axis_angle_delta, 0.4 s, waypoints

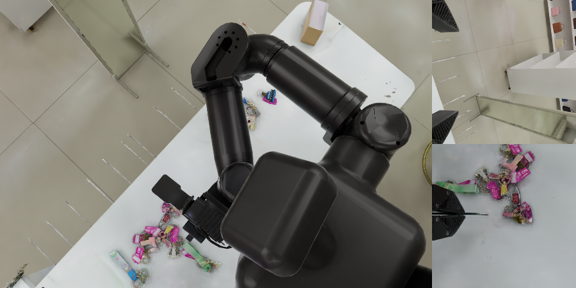R 159 107 116, 1 16 -99, -4 -99 -16, 3. L 374 438 252, 75 -31 -58, -39 -92 -1, 103. Camera 161 29 1007, 10 -13 -99, -81 -59 0

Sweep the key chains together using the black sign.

right position: 3.0 -14.7 0.1; rotation: -0.95 0.11 0.29 3.0; gripper: 0.0
